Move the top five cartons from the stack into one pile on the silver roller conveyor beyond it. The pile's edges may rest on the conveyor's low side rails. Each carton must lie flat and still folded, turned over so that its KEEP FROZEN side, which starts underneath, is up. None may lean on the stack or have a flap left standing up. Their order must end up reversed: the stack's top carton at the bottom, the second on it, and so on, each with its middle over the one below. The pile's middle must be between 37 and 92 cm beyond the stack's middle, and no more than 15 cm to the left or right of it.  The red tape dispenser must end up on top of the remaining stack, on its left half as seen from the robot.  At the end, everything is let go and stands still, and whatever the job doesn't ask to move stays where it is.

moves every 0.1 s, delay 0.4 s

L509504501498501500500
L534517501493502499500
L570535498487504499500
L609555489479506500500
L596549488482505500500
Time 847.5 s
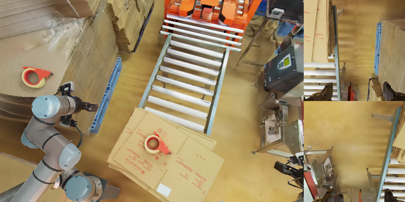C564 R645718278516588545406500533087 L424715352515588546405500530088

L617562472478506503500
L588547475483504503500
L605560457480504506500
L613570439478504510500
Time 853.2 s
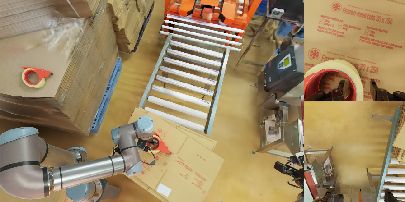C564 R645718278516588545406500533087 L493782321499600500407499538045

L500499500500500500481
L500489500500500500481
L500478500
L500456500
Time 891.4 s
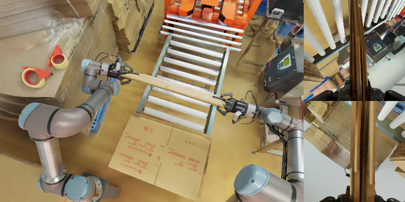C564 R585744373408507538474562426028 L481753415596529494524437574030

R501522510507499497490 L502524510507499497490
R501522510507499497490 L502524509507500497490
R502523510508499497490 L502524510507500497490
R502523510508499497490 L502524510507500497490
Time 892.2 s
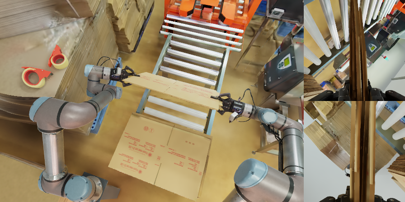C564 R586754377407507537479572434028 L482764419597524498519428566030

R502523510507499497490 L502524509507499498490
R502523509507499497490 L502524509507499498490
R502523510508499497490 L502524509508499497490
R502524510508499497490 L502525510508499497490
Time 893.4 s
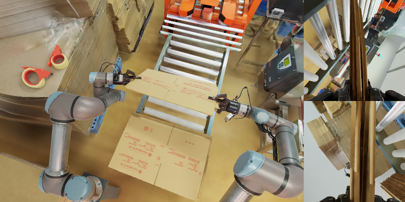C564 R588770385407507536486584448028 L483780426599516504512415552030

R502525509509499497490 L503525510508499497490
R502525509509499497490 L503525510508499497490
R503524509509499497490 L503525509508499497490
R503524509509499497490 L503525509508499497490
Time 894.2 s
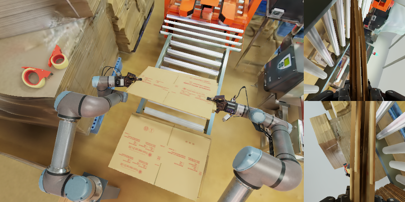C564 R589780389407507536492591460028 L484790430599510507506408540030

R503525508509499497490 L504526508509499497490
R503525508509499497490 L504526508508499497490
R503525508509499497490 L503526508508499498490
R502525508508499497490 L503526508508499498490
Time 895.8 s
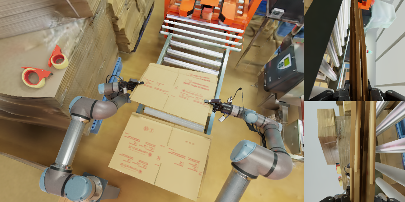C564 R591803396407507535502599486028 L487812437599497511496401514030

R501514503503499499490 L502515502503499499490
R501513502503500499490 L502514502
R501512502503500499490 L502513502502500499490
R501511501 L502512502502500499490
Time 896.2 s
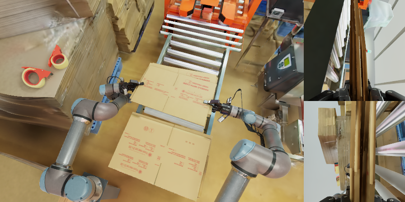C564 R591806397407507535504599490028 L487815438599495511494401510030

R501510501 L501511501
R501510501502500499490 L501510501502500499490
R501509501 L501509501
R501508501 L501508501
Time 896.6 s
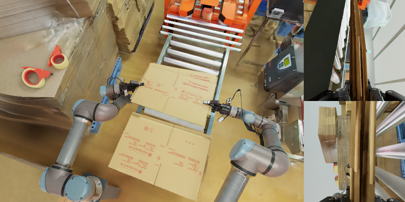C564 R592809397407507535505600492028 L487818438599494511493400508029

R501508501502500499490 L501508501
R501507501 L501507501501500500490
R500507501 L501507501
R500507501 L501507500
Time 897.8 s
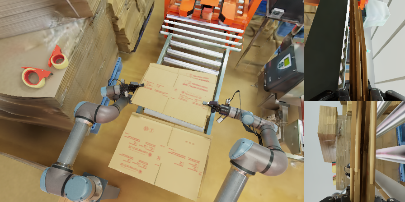C564 R592813398407507535506600496028 L487822439599493511492400504029

R501504500 L501504500
R501503500 L501503500
R500502500 L501503500
R500502500 L501503499
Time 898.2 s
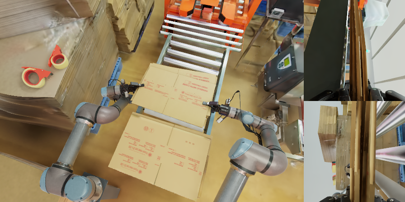C564 R592814398407507535506600497028 L487823439599492511492400503029

L501502499
L501502499
hold
hold
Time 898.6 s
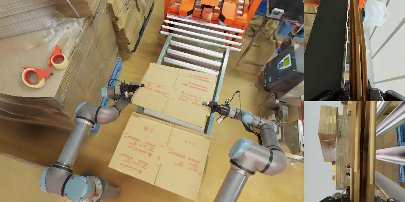C564 R592814398407507535506600497028 L487823439599492511491400503029

R501499500499500496533
R502497500498500493533 L501501500500500501490
R504500498496500489533
R507502497496500487532 L501500500501500502490
R510505496495500486526
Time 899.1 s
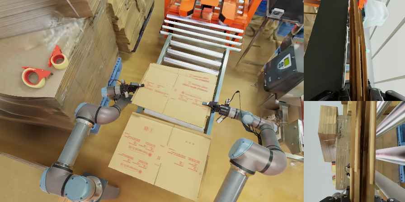C564 R592814398407507535507600497028 L487824439599492511491400503029

R513506496495500486511 L500497501
R515508495495501485500 L500497501501500502490
R517508495495501485500
R518508495496501485500
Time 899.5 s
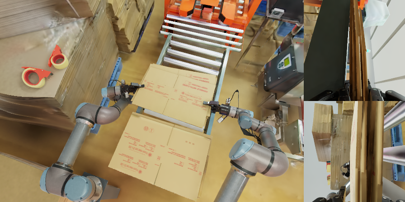C564 R592815398408516534515599494061 L488825439599493511492400503029

R519509495496501485500 L499500500500500502490
R520509494496500485500
R521509494495500485500
R522507493496500487500 L499501500500500502490
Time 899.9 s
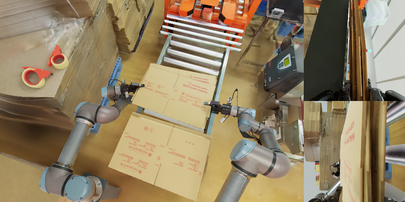C564 R596818396410529533527596489060 L488824439599494511494400502029

R523506493496500490500
R524502493498500493500
R525500492499501496500 L500500500501500502490
R520498494
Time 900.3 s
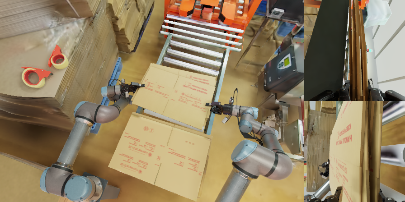C564 R600820395415541532539591485060 L488824439599496511495400502029

R518494494 L500500500501500502471
R516490494 L500500500501500502471
R516485494 L500500500501500502471
R516483494 L500500500501500503490
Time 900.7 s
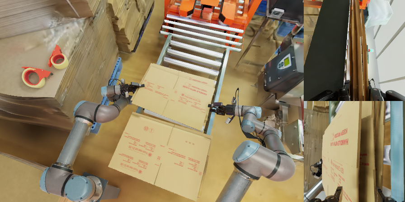C564 R605821393417546531543589484060 L488824439599497511497400501030

R516481494 L500500500501500503490
R515482495
R515481495 L500501500501500502490
R516481495
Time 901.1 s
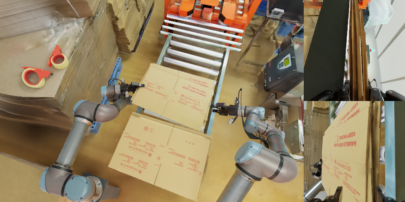C564 R609818392417547531544588483060 L488824439599499511499400500030

R516480495 L500501500501500502490
R516480495 L500501500
R516479495 L500501500501500502490
R516479495 L500502500
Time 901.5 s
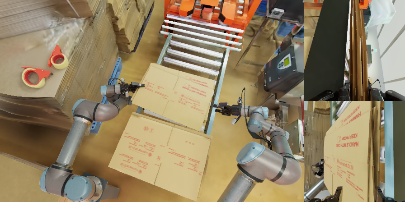C564 R612814390417547531543588483060 L488824439599501511501400499029

R516480495 L500502500501500502490
R514482496
R513483497
R511483497
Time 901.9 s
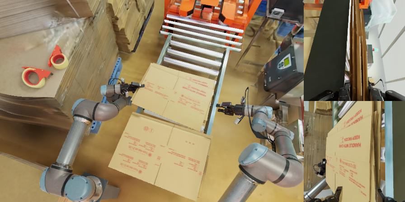C564 R616810389417547531543588483060 L488824439599503511503400498029

R510484497
R509484498 L500501500
R508485498
R507486498
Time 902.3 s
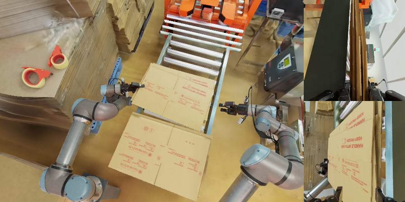C564 R619806388417547531543588483060 L488825439599504511505400498029

R507488498
R506489498
R506490499 L500502500
R505490499 L500502500
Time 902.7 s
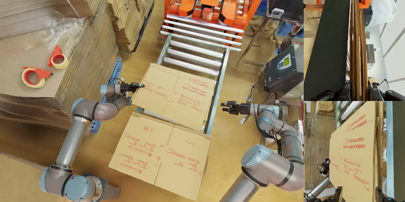C564 R621803387417547531543588483060 L488825439599504511505400498029

R505491499 L500503499
R504492499 L500503499500500501490
R504492499 L500502499
R504493499
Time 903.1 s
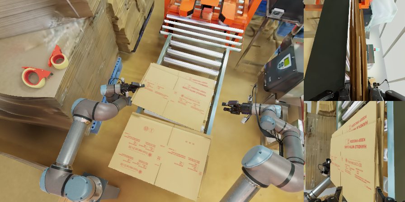C564 R622800387417547531543588483060 L488824439599504511504400497029

R504493499
R504494499 L501497501
R504494499 L501497501
R503495499 L501497501
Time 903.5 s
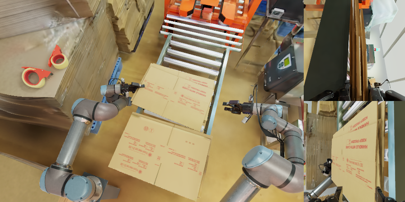C564 R622799387417547531543588483060 L488826439599505511505400498029

R503495499 L501498501
R503495500
R503494500
R503494500
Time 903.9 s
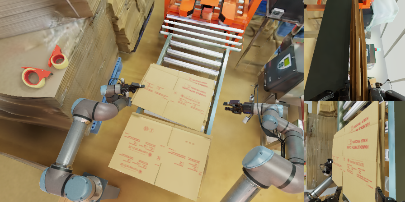C564 R623798386417547531543588483060 L488826439599505511505400498029

R503494499
R504495499
R503495499
R503496500 L500502499
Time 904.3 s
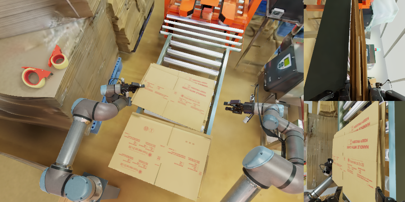C564 R623797386417547531543588483060 L488825439599505511505400497029

R502497500 L499502499
R502498500 L499502499
R502498500 L499502499
R502498500 L499502499
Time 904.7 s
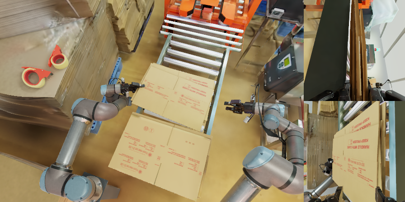C564 R624796386417547531543588483060 L488825440599505511505400497029

R501498500 L500502499
hold
hold
hold
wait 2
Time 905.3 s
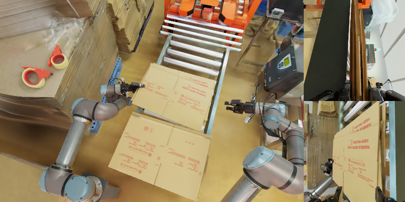C564 R624795386417547532544588483060 L488825439599505511505400497029

L499500501500500500540
L499499501500500500540
L498499501500500500540
L498499501500500500540
L493499501500500500540
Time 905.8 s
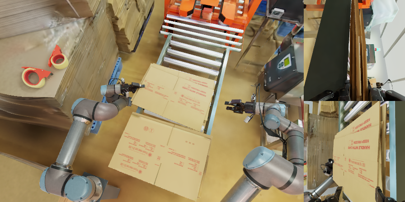C564 R624795386417547532544588483060 L488825439599505511505400498029

L488499502500500500540
L483499502500500500525
L479497503500500500520
L477497503500500500519
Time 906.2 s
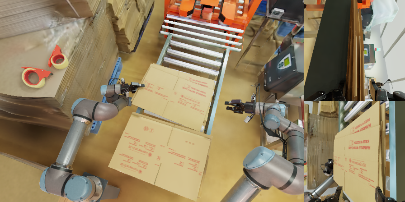C564 R624795386417547532544588483060 L488825439599505511505400498063

L476496504500500500510
L476495504
L481495503
L472479504
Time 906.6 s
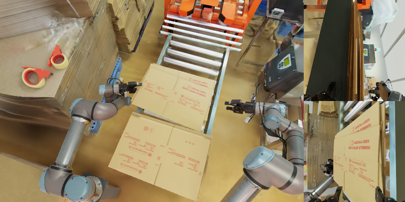C564 R624795386417547532544588483060 L484825440599505511505400498088

L462463506
L466448523504496503500
L473440540507493505500
L482435554511491508500
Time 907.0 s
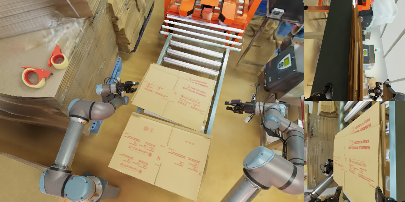C564 R624795386417547532544588483060 L478825441599505511505400498088

L488432563513489511500
L492447550511491509500
L492446551512491512500
L491444552513491514500
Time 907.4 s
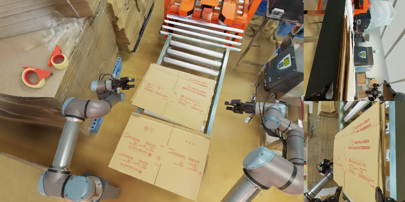C564 R624795386417547532544588483060 L471813447599507514508400494088

L488437555515490518500
L485430558517490521500
L487444544513492517500
L485444539513494519500
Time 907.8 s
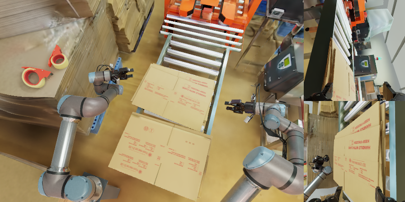C564 R624795386417547532544588483060 L470800460596514523517403485088

L482443535513494521500
L479441531514496525500
L475438527514497528500
L472439519514499530500
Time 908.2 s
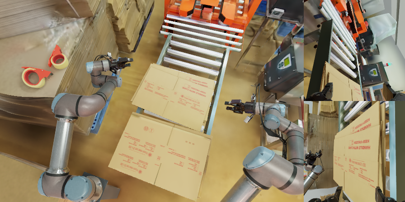C564 R624795386417547532544588483060 L467785473591524533533409475088

L470440512513501531500
L467442502512503532500
L466444495511504532500
L464446486510506532500
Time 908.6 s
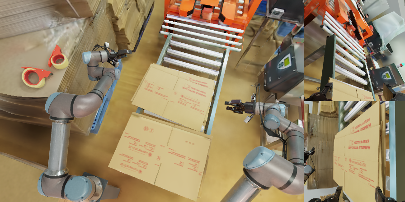C564 R624795386417547532544588483060 L462772481583538540552421466088

L463448480508508532500
L462450472507510531500
L461451466506512531500
L460453459505513531500
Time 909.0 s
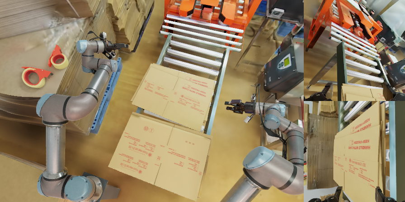C564 R624795386417547532544588483060 L455760483574552543567439458088

L459454454504515530500
L467464460502512524500
L475472468501510518500
L484482479501506511500
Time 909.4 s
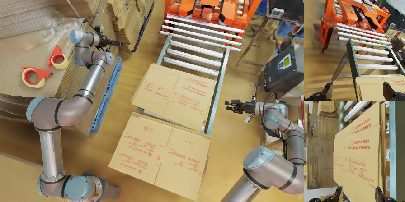C564 R624795386417547532544588483060 L445747476560569542578464448088

L491489487500504507500
L496493493500502503500
L498496496
L500496498
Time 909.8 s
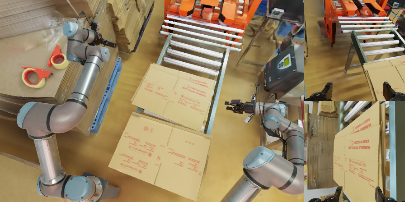C564 R624795386417547532544588483060 L437739468549578538577481440088

L500496499
L500496499
L500497499
hold
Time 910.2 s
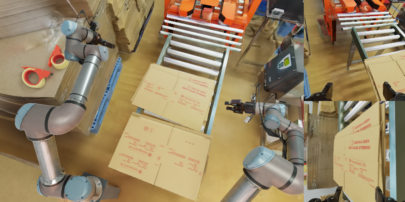C564 R624795386417547532544588483060 L436738466548580537577482439088

hold
hold
hold
hold
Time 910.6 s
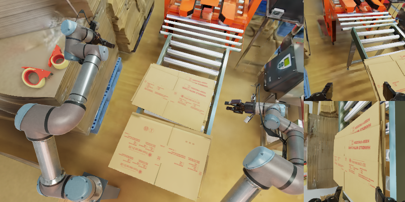C564 R624795386417547532544588483060 L436737466548580537577483438088

hold
L496503501500500502500
L483505501500501505500
L464510502500503510500
L441514501499506515500
L417518499497509521500
L397523493495513525500
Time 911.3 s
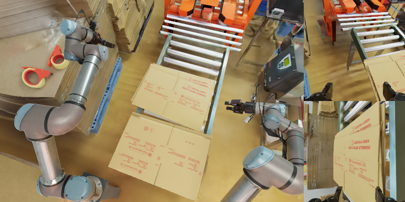C564 R624795386417547532544588483060 L435737466547580537577483438088

L381524485492516528500
L370524476490519530500
L398518478491516523500
L395516470489518523500
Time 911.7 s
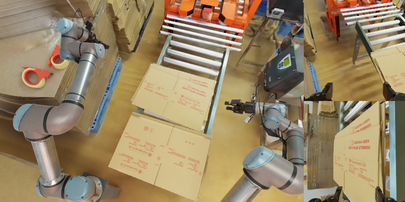C564 R624795386417547532544588483060 L420740467538586535575493434088

L395513463487519521500
L390511455485521521500
L391509450483522519500
L400507449483522517500
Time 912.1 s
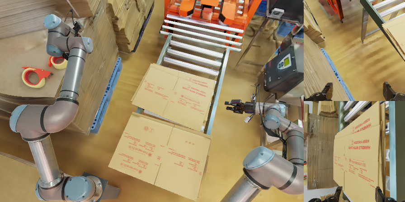C564 R624795386417547532544588483060 L393745462522594525565505424088

L416504454485519513500
L437503464488515509500
L459502476492510506500
L476502486495506503500
